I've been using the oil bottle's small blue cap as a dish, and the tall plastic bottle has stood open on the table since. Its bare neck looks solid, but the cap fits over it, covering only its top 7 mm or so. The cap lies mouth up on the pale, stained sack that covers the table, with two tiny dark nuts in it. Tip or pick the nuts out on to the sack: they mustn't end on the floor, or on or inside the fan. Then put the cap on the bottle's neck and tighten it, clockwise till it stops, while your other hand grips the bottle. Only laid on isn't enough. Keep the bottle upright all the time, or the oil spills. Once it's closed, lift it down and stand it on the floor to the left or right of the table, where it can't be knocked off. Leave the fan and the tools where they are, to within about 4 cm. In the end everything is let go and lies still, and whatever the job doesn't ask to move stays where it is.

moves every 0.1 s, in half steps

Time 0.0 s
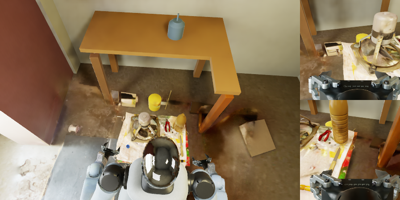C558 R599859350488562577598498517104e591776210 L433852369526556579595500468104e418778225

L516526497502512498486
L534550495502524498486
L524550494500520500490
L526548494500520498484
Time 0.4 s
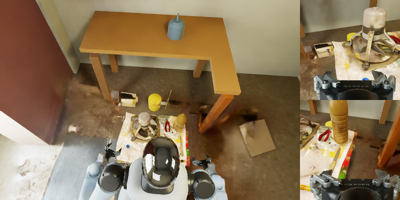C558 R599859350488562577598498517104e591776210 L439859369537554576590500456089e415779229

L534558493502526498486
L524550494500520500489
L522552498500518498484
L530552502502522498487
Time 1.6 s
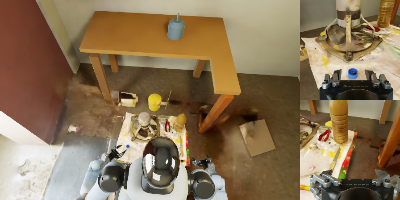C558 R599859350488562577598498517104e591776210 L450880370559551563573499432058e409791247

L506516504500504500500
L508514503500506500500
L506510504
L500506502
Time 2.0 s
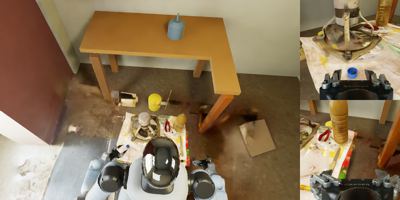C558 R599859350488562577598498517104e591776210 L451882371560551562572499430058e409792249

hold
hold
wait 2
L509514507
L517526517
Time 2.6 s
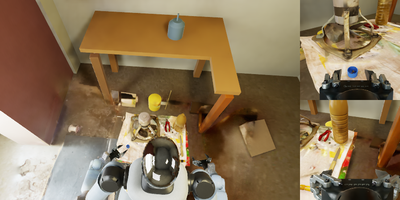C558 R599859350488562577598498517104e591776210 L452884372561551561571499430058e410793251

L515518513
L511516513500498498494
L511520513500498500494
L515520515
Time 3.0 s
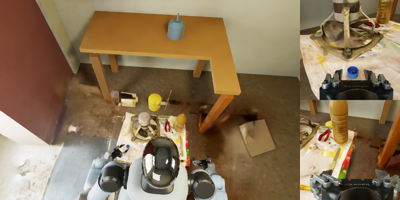C558 R599859350488562577598498517104e591776210 L455888374561551561571499430053e412796254

L509510509
L505508508
L507510508
L509512509
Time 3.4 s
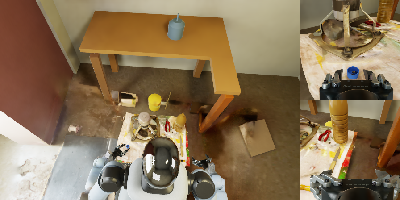C558 R599859350488562577598498517104e591776210 L456890376561551561571499430052e413798256

L509512509
L509512509
L509510507
L504504504500500500460
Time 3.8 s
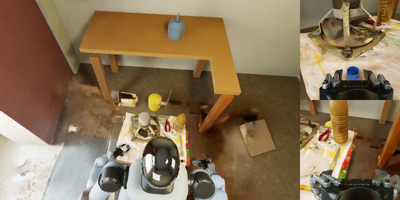C558 R599859350488562577598498517104e591776210 L457891377561551561571499430047e414799257

L502502502500500500460
L500500500500500500460
L500500500500500500471
L500500500500500500471
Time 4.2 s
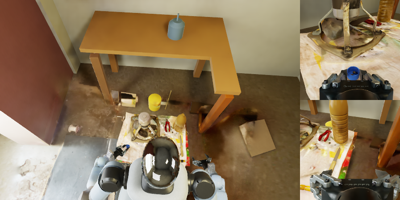C558 R599859350488562577598498517104e592776210 L457892377561551561571499430030e414799257

L500500500500500500471
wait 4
R486490507508486495500 L512486495502502502490
R475480514513472489500 L521470492504502504490
R475484512513470489495 L543468483511508509490
R477486510511472491495 L558472476517514517490
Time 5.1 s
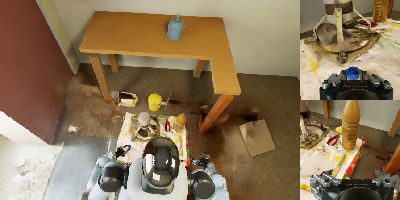C558 R595856352478556579594489534102e597774212 L462887375560551561568508427030e414797254

R481492507509478491500 L560478475515514515490
R479486512513476489500 L566484475517514515490
R471482514515470489500 L568490475524518520490
R485488511508482493500 L551494480513512511490
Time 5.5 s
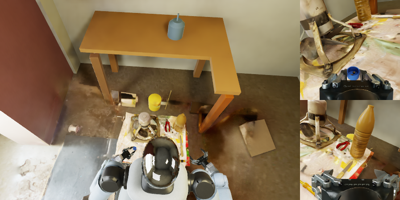C558 R590852354467551579585479548099e603774215 L474886370560551561557526422030e415796250

R485488511510480493495 L519494493530526530490
R473482512513470489495 L500496502556546556490
R473480518515468487493 L504496500565554563490
R471478518517468489500 L504498500565554563490
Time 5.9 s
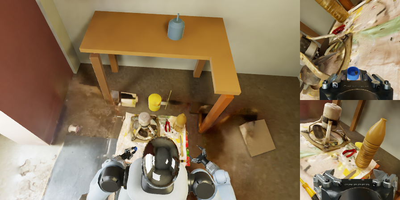C558 R585848357455546576572468562094e609774219 L475885370560551562512571430030e410794252

R471480516517466489495 L504500498563554565490
R471482516515466487500 L502498500563554565490
R471480518515466487500 L506494502565554563490
R471478518517466487500 L506494502565554563490
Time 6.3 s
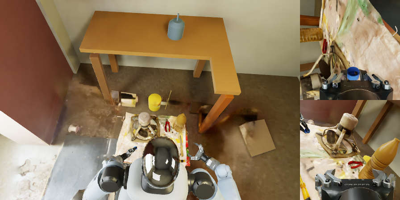C558 R578844360441542569552454573090e616775227 L475886369559551563451584477029e403790257

R473478518517468487495 L506498500565554565490
R471478518517468489495 L506498500565554565490
R483488511510480493500 L508496497537532535490
R489490511508484493500 L506496498530528530490
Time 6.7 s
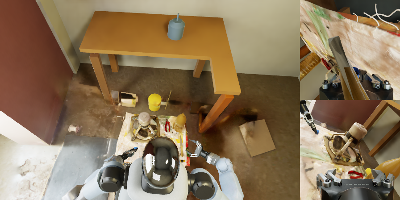C558 R574840362432540561534444576086e621776234 L475886369560550563423559525029e397787263

R483490507509480491500 L502496500539534541490
R483486513511480491500 L500496502539532539490
R490492507506488496500 L506496502522518520490
R492494505504490496494 L504498500517514517490
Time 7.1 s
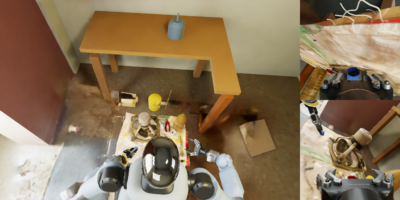C558 R571838364427540555523439576085e624777239 L475886369560550563420532550029e394785266

R490494505506488496494 L502498502522518522490
R488492507508488495500 L502496502524520524490
R490494507506488496500 L502494502524520522490
R490492507506486496500e518494525 L502496502524520522490
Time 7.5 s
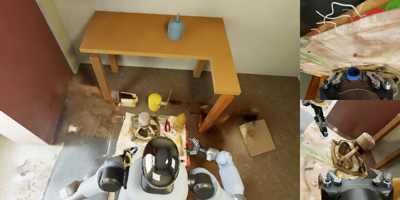C558 R569837365424540550515435574081e626777242 L475886369560550563425508565029e392784268

R494494506506490496500 L502498502519516519490
R498498504 L502498502509506507490
Le491494515
Le491494513
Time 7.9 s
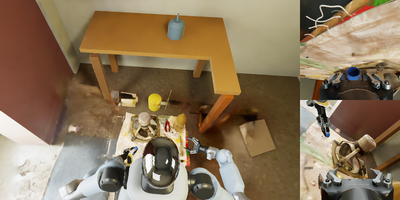C558 R568837365423541549511433574081e627777244 L475886370560549563427500569029e391784270

hold
hold
hold
hold
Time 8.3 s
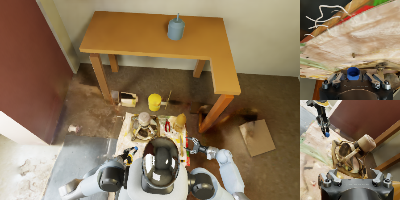C558 R568836365423541549511433574081e627777244 L475886370560549563428500569029e391783271

hold
hold
hold
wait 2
R488492505506488496500 L518476501502506498490
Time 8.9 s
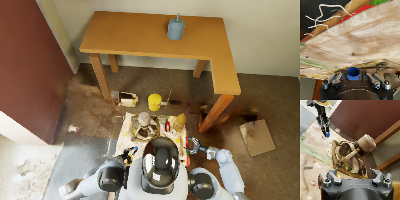C558 R568836365422541548510433573081e627777245 L476885370560549563428500569030e391783271

R477484510511476491500 L534450503502510496490
R483484513509480491500 L533454506502510496490
R483486513509480491495 L535452505504510496490e482482525
R479486510513474491495 L538446505504510496490e478478530
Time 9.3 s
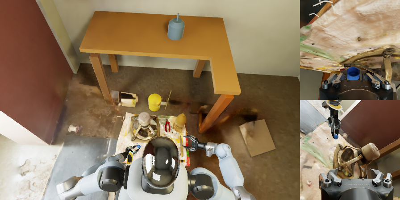C558 R563833368418541539495427568079e632774254 L482876370566546559433501574030e388780274

R485484511512478493500e604356604 L534454503504510496490
R488494501507476489500e585352616 L536454503502510496490
R480496502509472487500e544394605 L538450501502512496490
R484488507509478491500 L535452505504508496490
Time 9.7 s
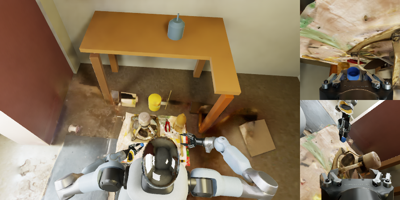C558 R560831369415544529480423560077e647750275 L489866371571543555438502579030e385777277

R485484511511474491494e514432577 L535454505504508496490
R477482512515474487494e508428586 L541450507502510496490e490490525
R487484511512476493500e503420592 L529462506502508498490e492490525
R497486510508482495500e497408596 L516478503502506498490
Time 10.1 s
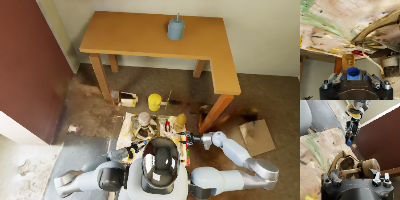C558 R555828371414546522471420553072e648739289 L495858372575540552442502582030e384776281

R495486510511474489500e483390622 L528474502502508498490
R495482516515468485500e471384627 L545454507504512496490
R501480518515472485500e472402602 L539456507504510496490
R503480520517472483495e466414587 L541460507504510496490
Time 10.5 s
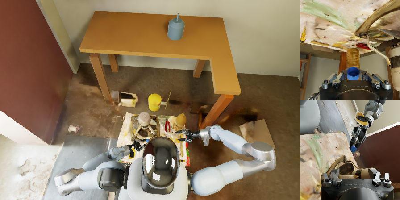C558 R552825373414549510458418540071e644724307 L502851373579538548448502585030e385777283

R491482517515472485495 L549456508502512494490
R485486511509480491500 L543460509502508494490e504506526
R485486511509480491500 L543460511504508496490e506508528
R481488509513474489500 L551460506504512496490
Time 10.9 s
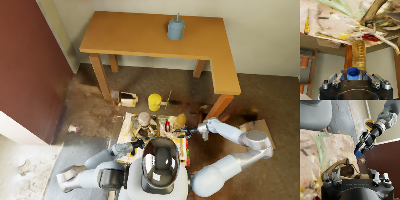C558 R550823375417556500446419525067e638715319 L511843375584535543454502589030e386778288

R481484513511480491500 L543462509504510496490
R483486513510480493494e463462545 L545464509504510496490
R481486511513474491494e454456554 L553460510504512496490
R483486515511480491500 L545464511504510496490
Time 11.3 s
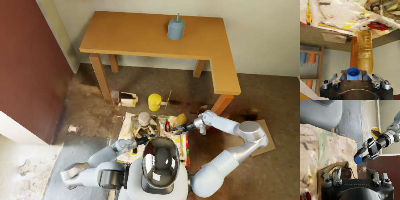C558 R546819377421560492439421508063e630707328 L520836377587531537460501592030e389782292

R485486513509482491500 L543466511504510496490
R483488509511478491500e457464537 L545468509502510496490
R477482514512478493500e449458540 L543468511502510496490e517512535
R492494507506488496500 L523484506502506498490e506502526
